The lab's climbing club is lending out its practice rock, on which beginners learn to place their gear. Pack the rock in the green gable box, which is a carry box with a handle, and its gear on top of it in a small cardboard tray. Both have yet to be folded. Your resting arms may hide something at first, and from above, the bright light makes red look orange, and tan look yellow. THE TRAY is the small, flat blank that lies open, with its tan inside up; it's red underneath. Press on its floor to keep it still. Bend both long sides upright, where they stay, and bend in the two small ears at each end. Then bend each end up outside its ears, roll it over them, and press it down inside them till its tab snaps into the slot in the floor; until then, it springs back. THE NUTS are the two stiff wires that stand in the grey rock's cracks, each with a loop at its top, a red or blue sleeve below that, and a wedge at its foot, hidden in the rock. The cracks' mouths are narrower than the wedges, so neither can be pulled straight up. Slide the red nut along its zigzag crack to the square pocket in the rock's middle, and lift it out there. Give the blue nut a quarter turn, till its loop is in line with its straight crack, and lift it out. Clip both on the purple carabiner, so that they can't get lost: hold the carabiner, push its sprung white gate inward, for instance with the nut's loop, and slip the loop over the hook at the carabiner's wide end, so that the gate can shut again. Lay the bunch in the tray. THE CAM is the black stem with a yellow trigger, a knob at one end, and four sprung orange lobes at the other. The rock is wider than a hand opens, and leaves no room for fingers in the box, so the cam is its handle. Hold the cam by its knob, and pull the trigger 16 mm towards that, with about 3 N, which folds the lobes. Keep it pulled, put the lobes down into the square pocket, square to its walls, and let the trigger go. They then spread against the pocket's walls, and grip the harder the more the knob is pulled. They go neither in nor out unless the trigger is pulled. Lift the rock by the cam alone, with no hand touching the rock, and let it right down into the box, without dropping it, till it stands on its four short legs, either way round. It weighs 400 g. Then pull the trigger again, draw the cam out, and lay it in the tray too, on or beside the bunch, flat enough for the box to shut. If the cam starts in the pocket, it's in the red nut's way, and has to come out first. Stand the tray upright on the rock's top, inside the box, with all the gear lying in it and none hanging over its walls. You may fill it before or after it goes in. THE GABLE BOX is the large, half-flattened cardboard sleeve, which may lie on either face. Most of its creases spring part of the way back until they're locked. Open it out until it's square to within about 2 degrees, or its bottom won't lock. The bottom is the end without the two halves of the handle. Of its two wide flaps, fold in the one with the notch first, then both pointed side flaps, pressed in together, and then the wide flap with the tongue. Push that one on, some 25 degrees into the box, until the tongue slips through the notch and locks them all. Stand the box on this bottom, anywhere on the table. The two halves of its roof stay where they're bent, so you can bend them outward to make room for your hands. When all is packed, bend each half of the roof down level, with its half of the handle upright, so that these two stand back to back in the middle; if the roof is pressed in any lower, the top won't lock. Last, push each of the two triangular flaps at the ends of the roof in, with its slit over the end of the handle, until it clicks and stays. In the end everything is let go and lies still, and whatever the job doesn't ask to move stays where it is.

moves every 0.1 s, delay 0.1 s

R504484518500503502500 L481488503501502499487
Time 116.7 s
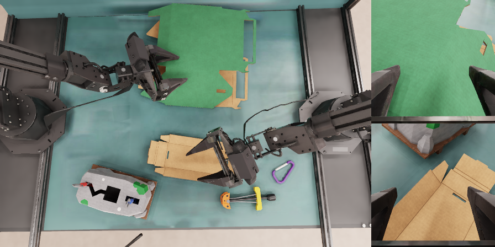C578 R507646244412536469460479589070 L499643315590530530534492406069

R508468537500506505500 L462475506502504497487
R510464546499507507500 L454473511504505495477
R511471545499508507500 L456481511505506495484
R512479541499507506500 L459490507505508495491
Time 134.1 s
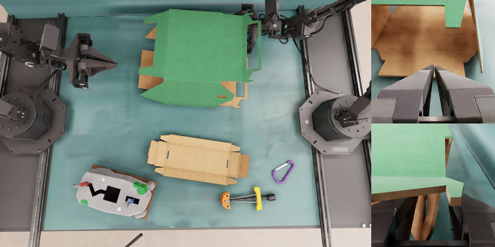C578 R528653354401509506506500600027 L451646319598518498498500400000

R491496506
R490496505
R491497504
R495497504
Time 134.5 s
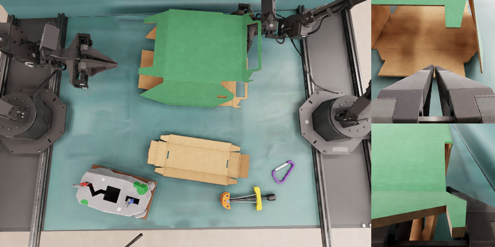C578 R526653354401509506506500600027 L451646319598518498498500400000

R498499502499500500500
R500498503
R500498503
R500497504
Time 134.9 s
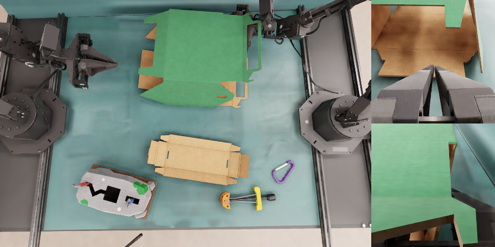C578 R525654354401510505505500600027 L451646319598518498498500400000

R500497504
R500497505
R500497505
R500497505
R500497505
R500497505
R499497504
R500498503
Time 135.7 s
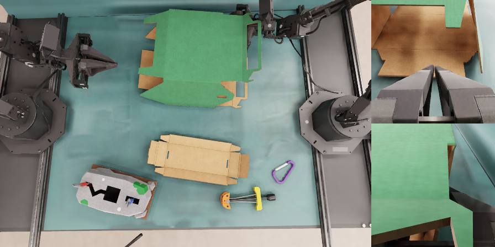C578 R525654354401510505505501600027 L451646319598518498498500400000

R500499502
R500498502
R500499502
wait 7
R501494499501501501500 L501499499
R500490497 L501498499
R500490496501500501473
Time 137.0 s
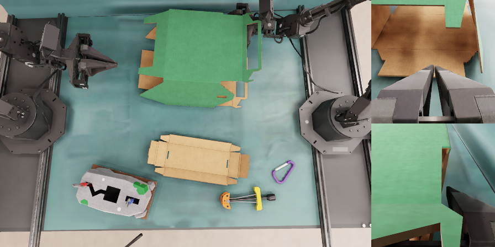C578 R524653355401509506506501600027 L451646319598518498498500400000

R500491496502499501473
R500493496501500501486
R500495497
R500495496
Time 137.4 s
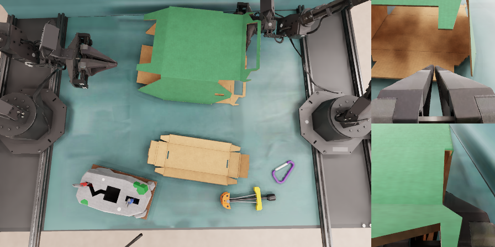C578 R525652355401508507507501600005 L451646320598518498498500400000

R500495496
R500495497
R500495496
R500495496
R500495496
R506493496502498500497 L508508502
R510490496502497500497 L515514505
R512490496502497500497 L518516505
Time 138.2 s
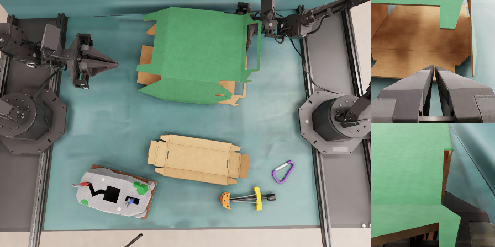C578 R525651354401508506506501600005 L452647319598518499499499400000

R511492499 L514511506
R504495494501498500497 L508506506
R498496489500497500497 L503503505
R496496487500497500497 L501502503
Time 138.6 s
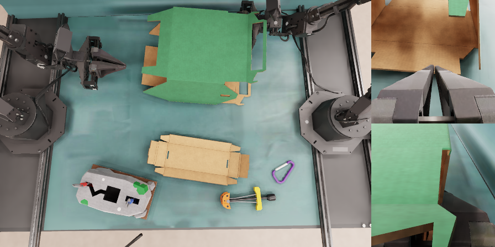C578 R528650354400508504504500600005 L456650320598518498498499400000

R495496487500496500497 L501501503
R494497486501496500497 L501500503
R495497489501497500497 L501501502
R497500492 L501500504
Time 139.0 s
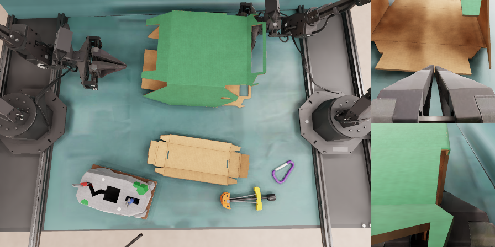C578 R527650351400509502502500600004 L456651320598518498499499400000

R498503494499498500497 L500500505
R499503495 L500500505
R499504495 L500500504
R499504495 L500500504
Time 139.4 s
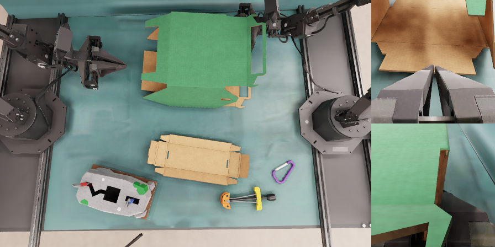C578 R526649351400508501501500600004 L456650320598518498498499400000

R499504494 L500500504
R499504495 L500500504
R499504495 L500500504
R499503495 L500500505
R499503495 L500500504
R499503495 L500500504
R498503495 L500500504
R499503495 L500500504
R499503495 L500500504
R499503496 L500500504
R499503495 L500500503
R499503495
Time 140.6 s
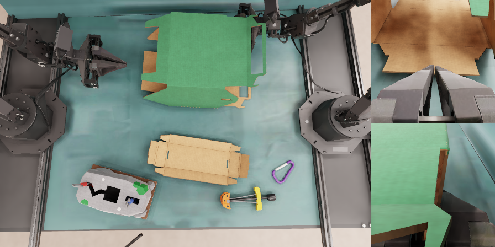C578 R526650350400508501501501600004 L456650321598518498498500400000

R499503495
R499503495
R499503496
R499503496
R499502496
R500502497
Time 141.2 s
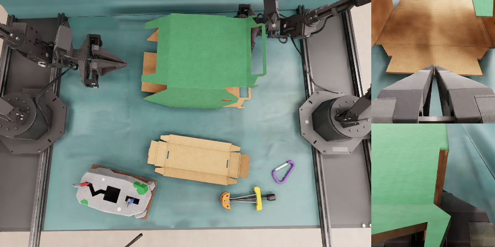C578 R526650350400508500501501600004 L456650322598518498498500400000

R500502498
R500502498
R500502498
R500501498
R500502498
R500501498
R500501498
R500500498506500499497
R499499496513500500497
R500498496517500500497
R500497499518500500497
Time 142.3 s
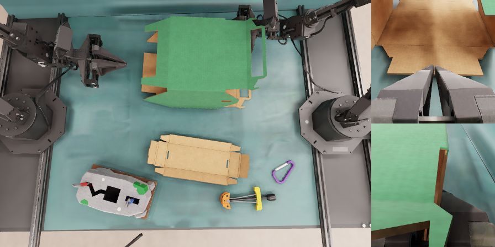C578 R526651349400509500500492600004 L456650322598518498498500400000

R501497501518501500497
R501497502518501500497
R501497502518501500497
R501499501518501500497
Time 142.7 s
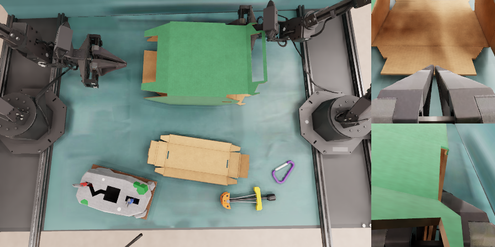C578 R526651348400509502499471596004 L456650322598518498498500400000

R501499502511501500497
R501498501505501500497
R501498503
R501498504
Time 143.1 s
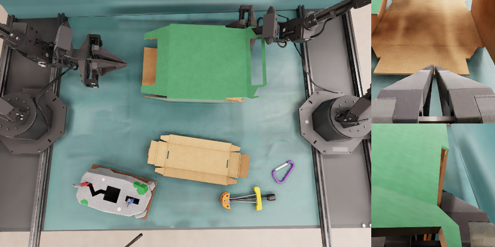C578 R526651348400508503499460592004 L456650322598518498498500400000

R501498504
R501498503
R501498503
R501498503
R501498503
R500498503
R501498503
R500498502
R500498502
R501498503
R500498502
R500498502
R500498502
R500498502
R500498502
R500498502
R500498502
R500498502
R500498502
R500498502
R500498502
R501498502
R501499502
R501499502
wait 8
R500499501493500500497
R501498503487501501497
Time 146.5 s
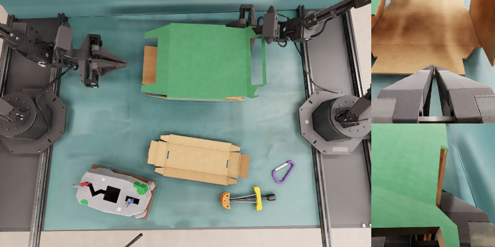C578 R526651349400509504500460592004 L456650322598518498498500400000

R501498503482501501497
R500499501481500500498
R500501499480500500499
R500502498480499500499
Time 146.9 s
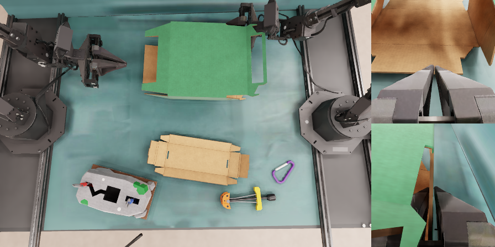C578 R526650350400508503501479598002 L456650322598518498498500400000

R499502496486499500499
R498502495493499500499
R498502495
R498502495
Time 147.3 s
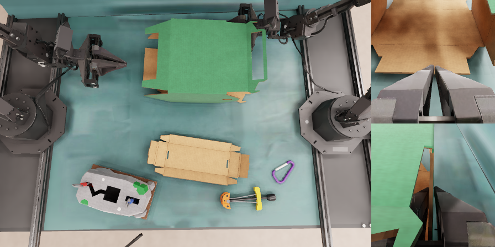C578 R526650350400508502501492600002 L456650322598518498498500400000

R498502496
R498502495
R498502496
R498502495
R499502496
R499502496
R498502496
R498502496
R498502496
R498502496
R498502496
R499501496
R499501496
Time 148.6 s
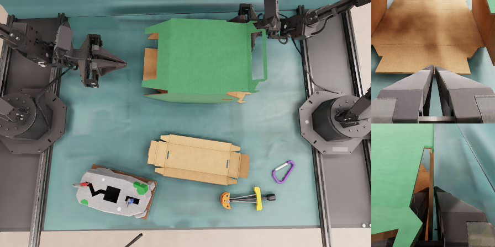C578 R526650350400508502501493600002 L456650322598518498498500400000

R499502497
R499502497
R500502497
R500501498
R500502497
R500502498
R500501498
R500502497
R500502498
R500501498
R499502497 L503493512501499505500
R499502498498499499499 L507485524502498510500
R499501497497499499499 L510477533505497512500
R499502498 L508483523505498508500
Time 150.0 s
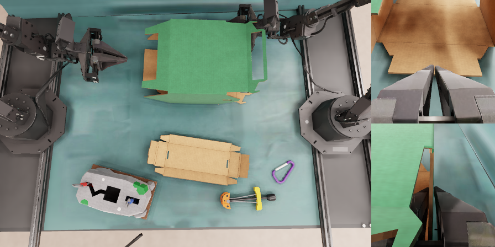C578 R526650350400508501501495600002 L457648327597525500500499400000

R499501499 L509484522504499510500
R499500500498500500499 L511482527502499513500
L511481529503498512500
L514479530503498513500
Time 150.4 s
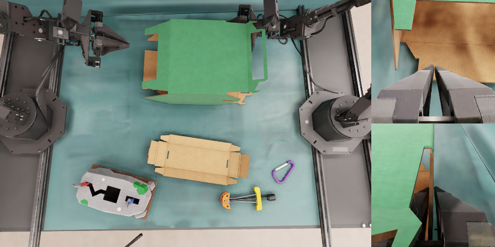C578 R526650349400509501501497600002 L460643335592539503503500400000

L517478532503498514500
L517478529504499512500
L526484520504500507500
L536490513503500504500
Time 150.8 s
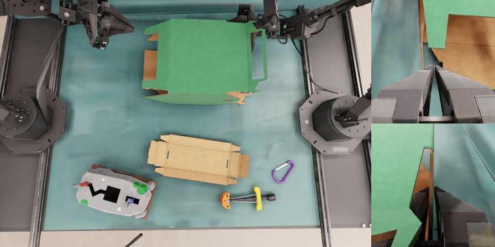C578 R526650350400509501501497600002 L465638344585553505506500400000

L537495507
L530502504
L524507504
L517514504501499497500
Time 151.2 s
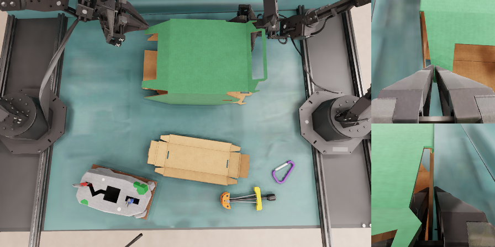C578 R526650349400508501500497600002 L475639346583556505505501400000

L514519501500500495500
L515521500500499493500
L517520499499499492500
L522514500500499492500
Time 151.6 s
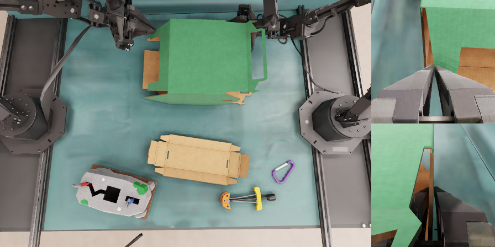C578 R526650349400509501501498600002 L479646347586551506505502400000

L525510501500500491500
L527505501501500490500
L530502501501500490500
L507501501501498488500
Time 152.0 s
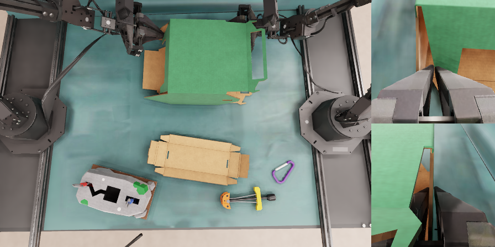C578 R526650349400509501501498600002 L486651347590543506506501400000

L484501501501497486500
L476502501500496488500
L468501505500494486500
L464501502501495484500
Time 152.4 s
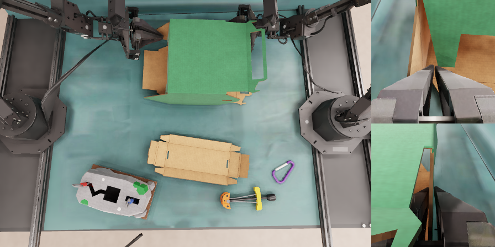C578 R526650349400509501500498600002 L482653346595529508508501400000

L467499512502494485500
L475497522502494488500
L484497522502495491500
L493497520502497495500
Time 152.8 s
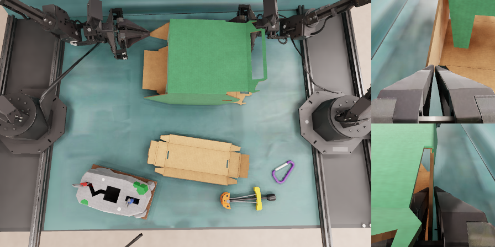C578 R526650349400509501500498600002 L472653351598514514515500401000

L498497519502497498500
L501497518
L501498516500498500500
L501498514
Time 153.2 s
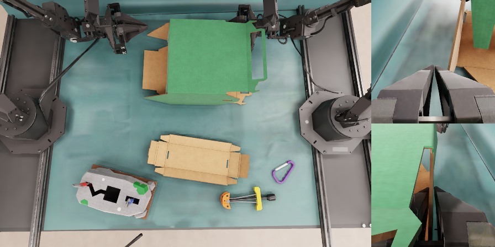C578 R526650349400509501500498600002 L471653356598511517517501402000

L501497512500498500500
L501497510
R501501500 L501500506
R501501499 L501503502500499500500
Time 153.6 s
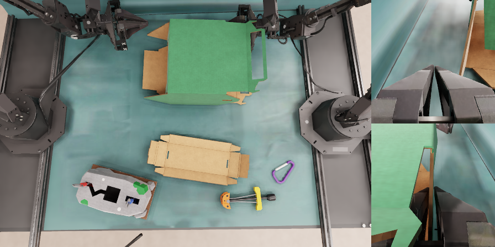C578 R526650349400509501500498600002 L471653359598511519519500402000

R501501499499500500499 L501502501
hold
L501498500
L501498500
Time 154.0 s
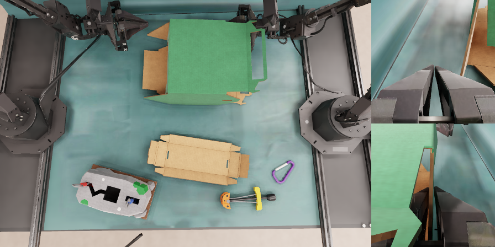C578 R526650349400508501500498600002 L471655359597512519520499402000

L501498501
L501498500
R501502499 L501498500
L501498500
L501498500
L501498500
L502498501
L501498501
L500498501
hold
L501498500
L501498500
L501498500
hold
L500498501
hold
hold
L501498500
L501498500
L501498500
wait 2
L513499498500502499500
L526501495
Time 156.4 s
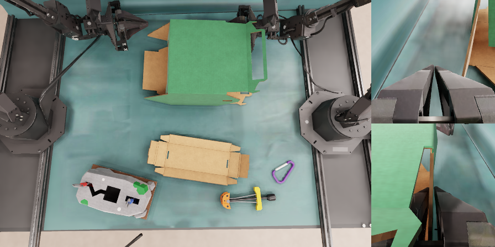C578 R526650349400508501500498600002 L471654360597511520520500402000

L535501492499503498500
L536502491499502498500
L524499486499502498500
L513497479499502499500
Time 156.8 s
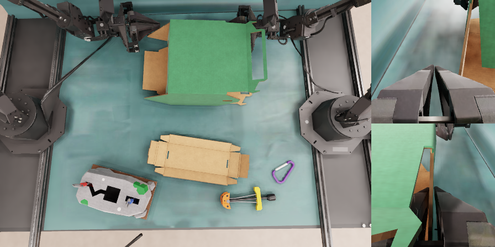C578 R526651349400509501500498600002 L482653357598509517517501401000

L507500473499505500500
L507499470500508500500
L511501472500511500500
L515504474500512501500
